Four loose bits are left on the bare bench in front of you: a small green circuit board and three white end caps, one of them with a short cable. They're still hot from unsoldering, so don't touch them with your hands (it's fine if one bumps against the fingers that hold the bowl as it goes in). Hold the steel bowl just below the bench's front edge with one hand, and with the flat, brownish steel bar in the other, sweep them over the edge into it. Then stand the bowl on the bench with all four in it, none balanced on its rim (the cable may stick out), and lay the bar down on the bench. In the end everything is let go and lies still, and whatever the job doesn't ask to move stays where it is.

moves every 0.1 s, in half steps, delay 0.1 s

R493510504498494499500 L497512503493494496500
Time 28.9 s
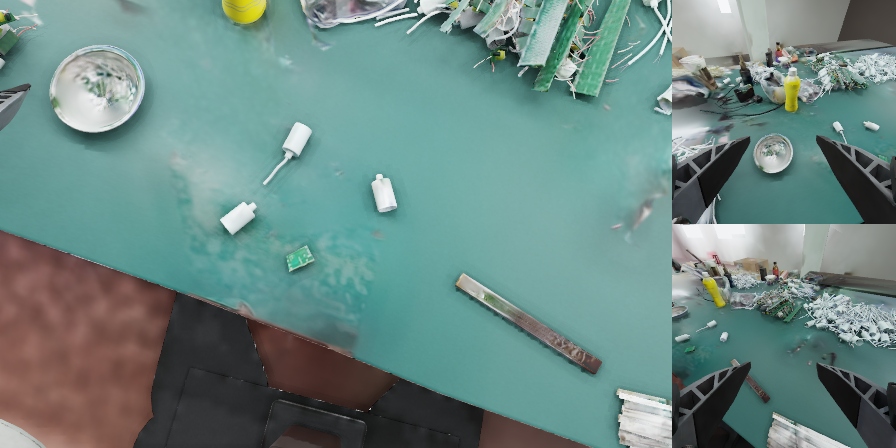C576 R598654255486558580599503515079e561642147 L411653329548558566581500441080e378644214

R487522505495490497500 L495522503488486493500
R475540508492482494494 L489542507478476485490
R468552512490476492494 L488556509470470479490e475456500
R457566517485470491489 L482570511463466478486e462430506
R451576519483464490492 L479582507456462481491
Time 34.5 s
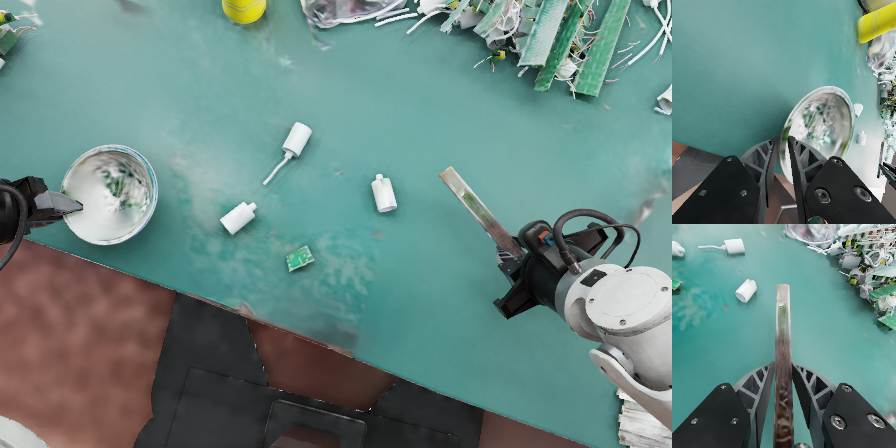C576 R548704297479585548580487558020e603600218 L416707299557580520577440521009e371627215

R413532547498512494490 L560504381504544493492
R443528542500508494490 L561502383506544492492e501460463
R466542521 L563508384506546492492
R480550511e461506558 L564514386506546492492
R484542496500498500490e465492548 L567524406501534502492
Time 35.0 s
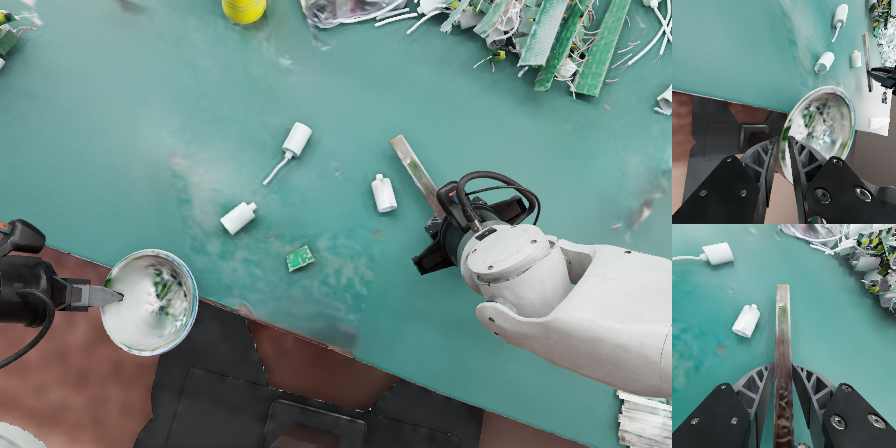C576 R535713305485586549585486551020e593602244 L431709271566575501574435484009e371623207

R476520494501496502490 L565534425495524512492
R463502493499498504490 L572542450494516518492
R461502485497500505490e474486527 L574550466495512522492
R469498492497486505490e474472525 L580542475495510520492e481514610
R484496502499470502490 L581534479496508517492e483504643
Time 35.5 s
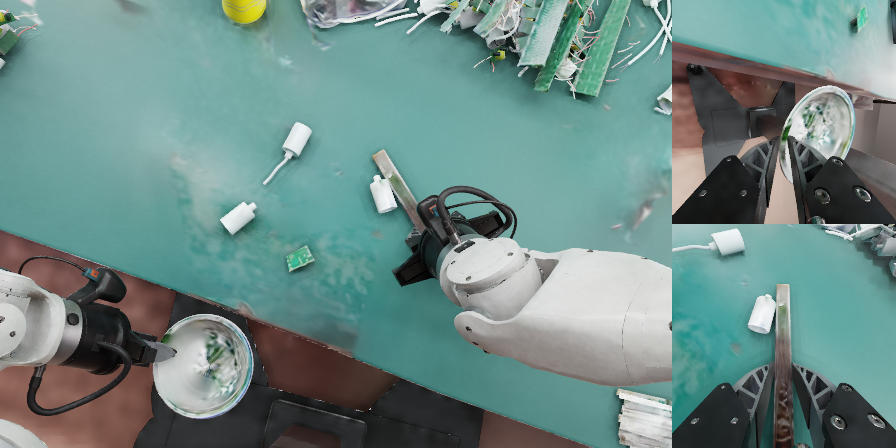C576 R528717301480587545584491554020e587601251 L448720259552585490582447478009e371627214

R495494514499456504490 L569524472497508513492
R503496520497448505490 L572510473499506502492
R508494525497444503490e475470517 L578500482
R507494527497442503490e468476527 L580496481
R502494524498438501490 L579494479
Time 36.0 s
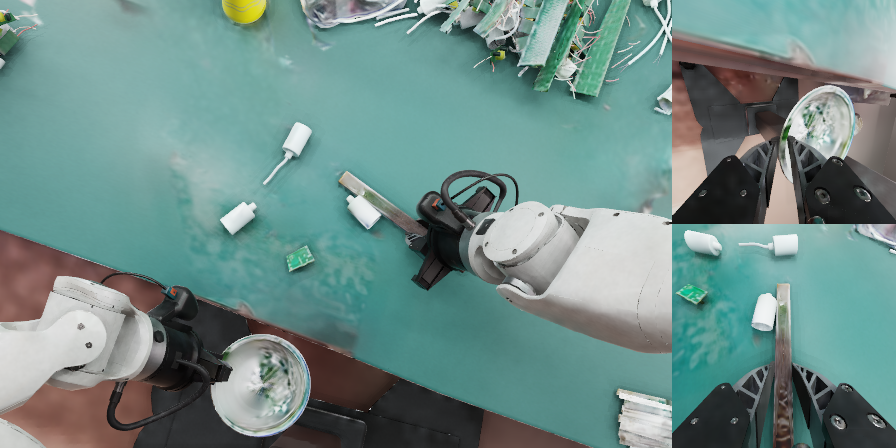C576 R526716302457587525550499587020e583595254 L465724253545588487585453476009e373637226

R502496522500438500490 L579494477
R500500516500444500490 L569496478e535556499
R499502511501448498490 L559496481e528542505
R498502499501464498490 L531498492
R497502490499476498490 L514496498
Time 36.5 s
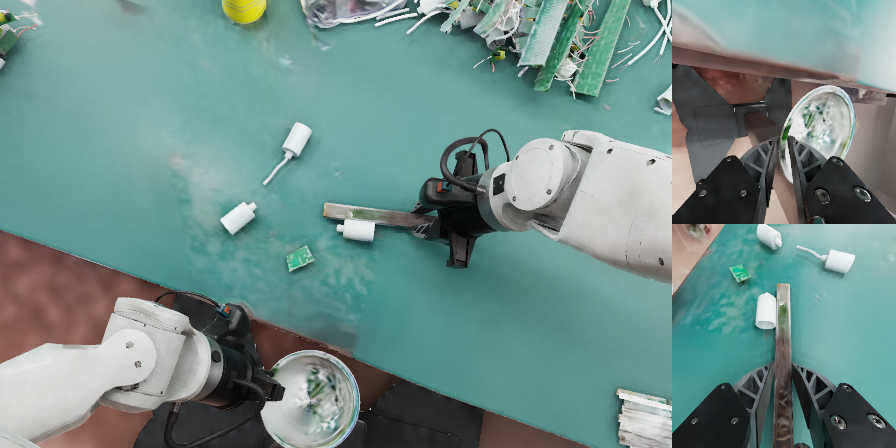C576 R526716305450587503506500600020e577594260 L479723248546588486584452476009e381650224

R501502465500488500490
R504500445
R502496429500506500490e521472476
R501494432500514500490e524474473 Le495494514
R495494431500522500490 Le493494514
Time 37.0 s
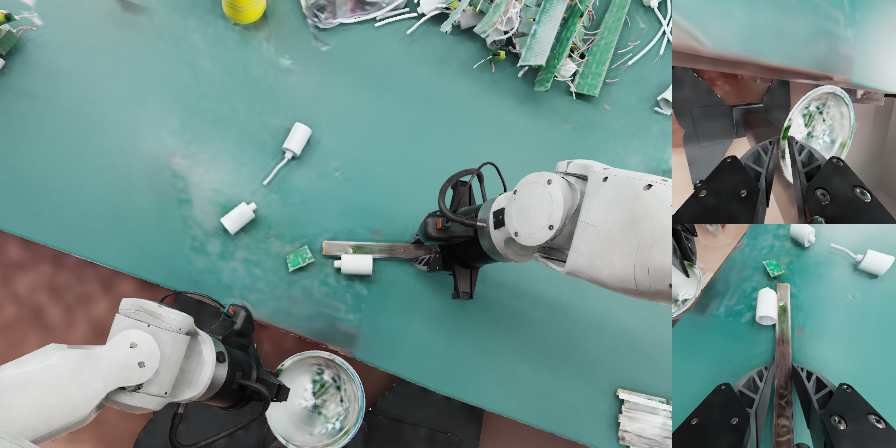C576 R526717291451587502505500600020e579592257 L479723248546588486584452476009e381651225

R493496432501528502490
R490494428501530502490
R490496428500530500490
R490496437500526500490
R492496444501522502490e536512462
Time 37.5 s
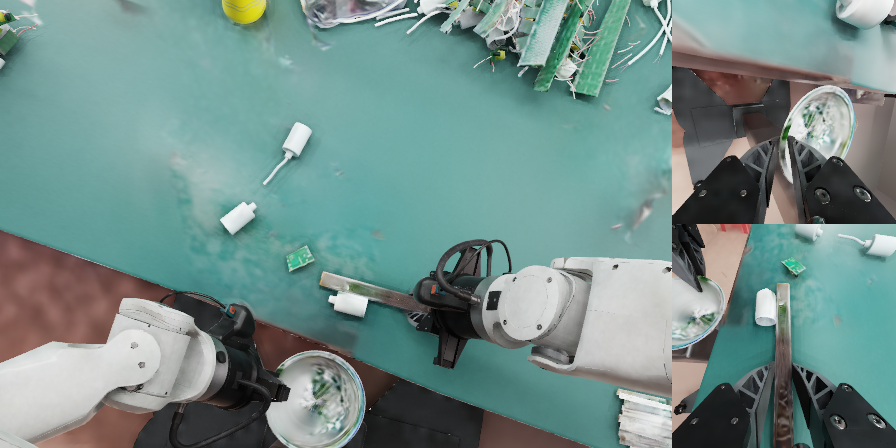C576 R524716273453587515530499595020e586590249 L479723248546588486584452476009e381651226

R496496468501512502490e526510473
R497498488
hold
hold
hold
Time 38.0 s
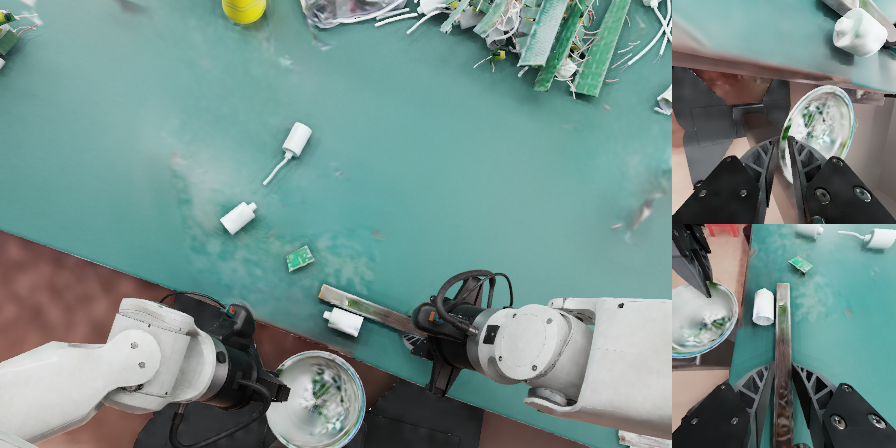C576 R524716269454587517535500594020e590591246 L479723248546588486584452476009e380650226

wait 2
R495498489 L498500501
R490498476 L497500503
R482500455 L495502505
R482502447 L493502506501500498492
R478500440 L495502505
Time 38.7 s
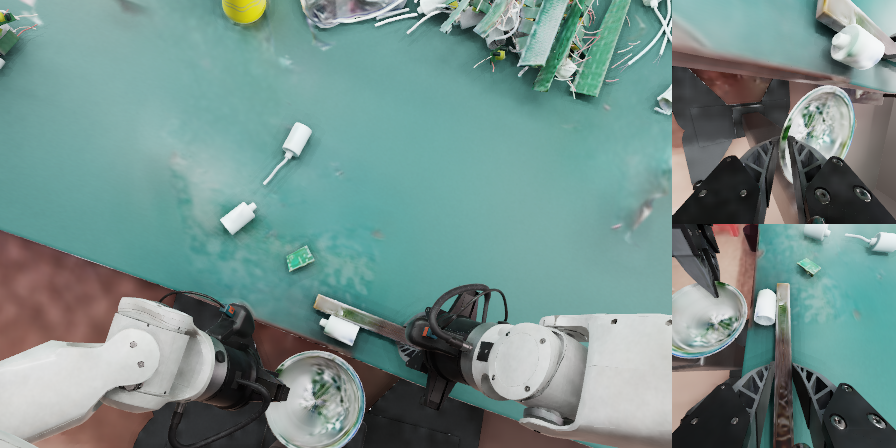C576 R521716263454587519535498594020e591592245 L479723248548587486583450475009e380650226

R478500440 L494502502
R480500447
R484502455
R497486488497500497490
R506472515495500495490 Le497496511
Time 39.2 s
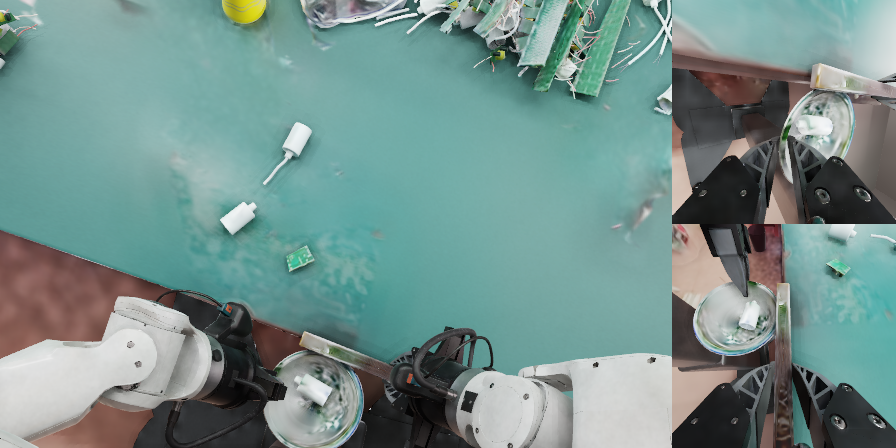C576 R518715252455588517535500594020e591593245 L479723249548587487583451475009e379649227

R512454555497500490490 Le497496511
R513444575498498486490
R497454592498502486490e481462505 L483502506502500499492
R485470601498508486490e474488527 L462506514505500497492
R467486610496512485490 L441510521510498497492
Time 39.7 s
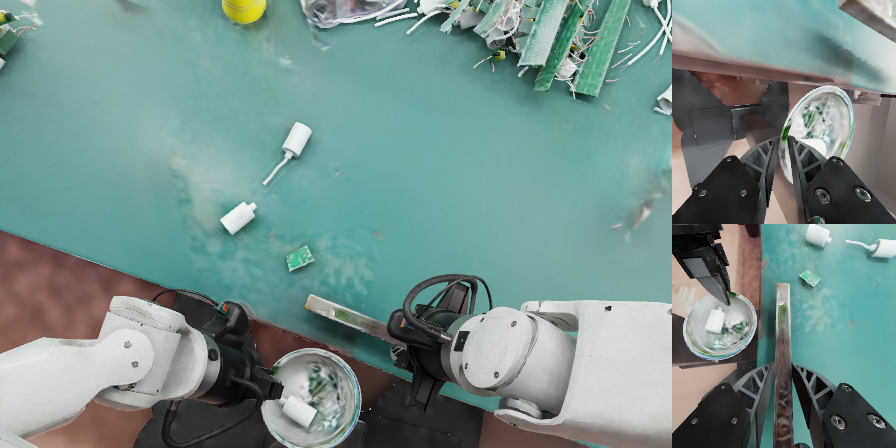C576 R518705271465592515539500592020e585585247 L476723250549586488582449474009e377643229

R457496612492510484490 L433512521512498499492
R450500616494508483490 L429512522512500499492
R451504614493510481490 L429512522510502499492
R447510592495514489490e429528560 L429512522510502499492
R444514572497518497490e444532546 L431510522512500499492
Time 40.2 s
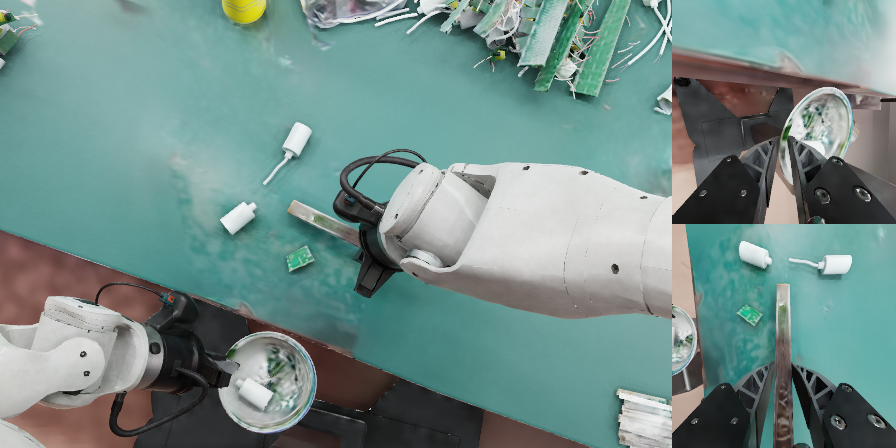C576 R507704299479597513550499587020e569587262 L461725256553585498581449470009e370622239

R436514541498520501490 L431512522512500499492
R425506530500518500490 L431512522510502499492
R418502525500518500490 L435512519508502500492
R419504531501520498490e419510529 L440510518508502500492e521458550
R435504544503518495490e415502524 L465506509
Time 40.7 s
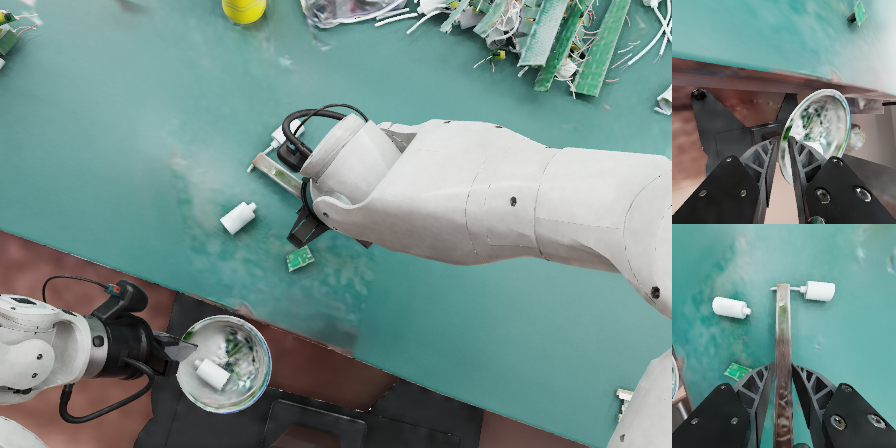C576 R491706309483597516567499574020e556593270 L446727263556583506579450465009e372605255

R450500554506516492490 L484504502
R476498558510512491490
R484500552508506492490
R503498512501498498490e475480498
R515494478497492505490e502464491
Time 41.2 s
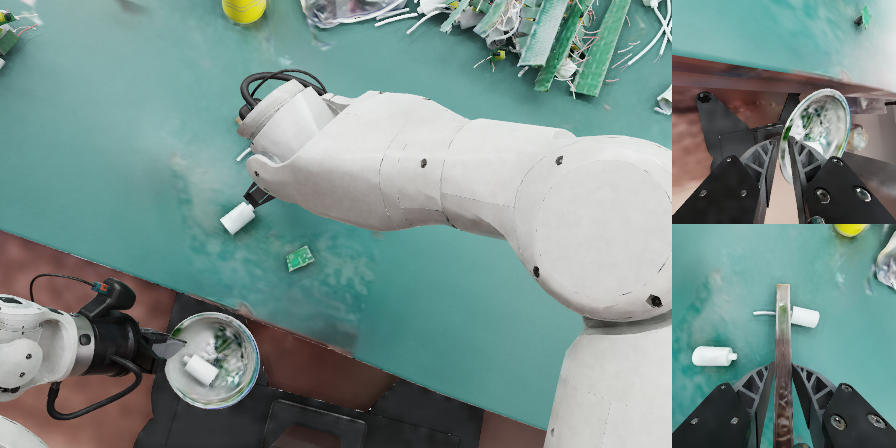C576 R485706319489597522573493568020e545593273 L444727263555583506579450464009e373603258

R525488471497488505490
R528484487502488508490
R530486494507484513490
R528484497511482518490
R522486505510482514490
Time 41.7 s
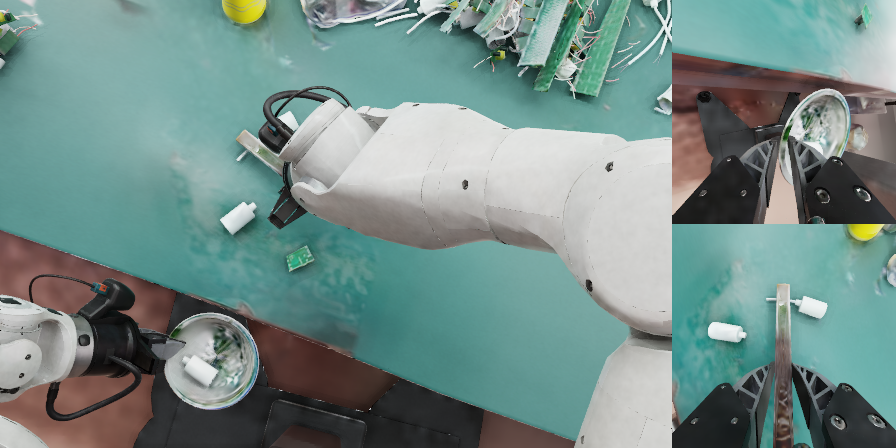C576 R490704313476595522562497579020e550588271 L444727263555583506579451464009e373603258

R513490511506482509490e516486490
R502494514502470506490e493488498
R498494517500458500490
R492494525501450498490
R485494529502444499490
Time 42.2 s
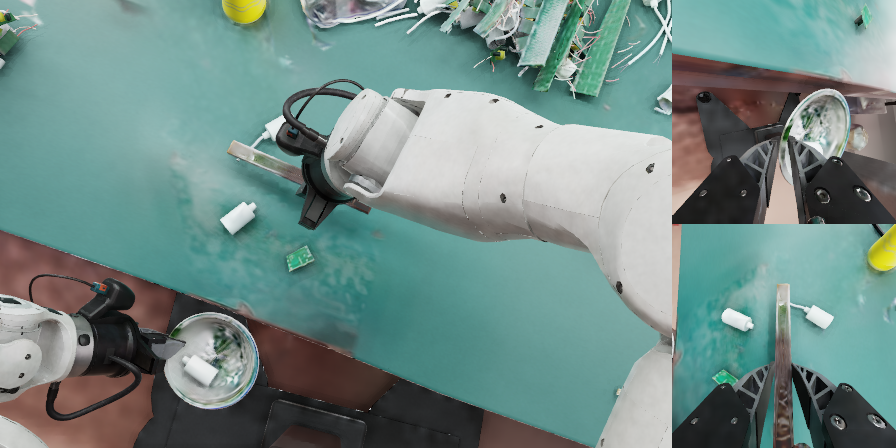C576 R491702316466593513534499594020e551586270 L444727263555583506579451464009e373603258

R483496529500444500490
R482500527499444498490
R482502525499446498490
R481502523499450498490
R486502518499462498490
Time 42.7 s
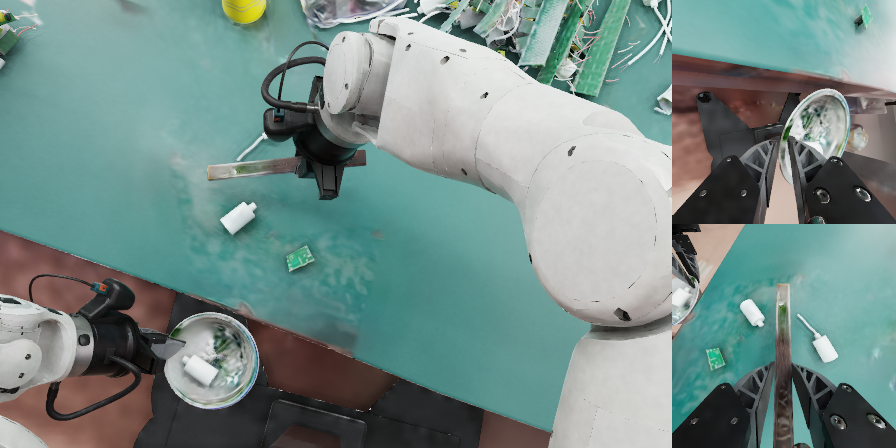C576 R487702322464593495484500599020e542590273 L444727263555583506579451464009e373603258

R489502513499474498490
R493502506500488500490
R497500503
hold
hold
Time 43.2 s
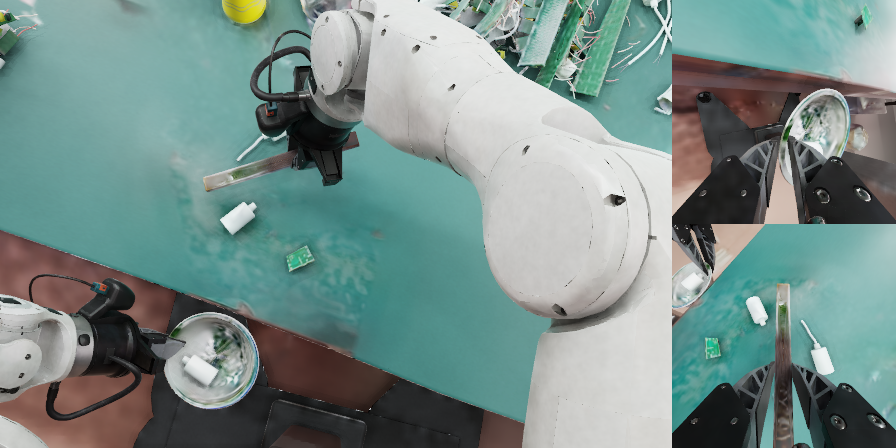C576 R486702323466593491473500596020e538595274 L444727263555583506579451464009e373603258

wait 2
R501518502
R501538502
R499548496
R498544492
R503528479
R508514467
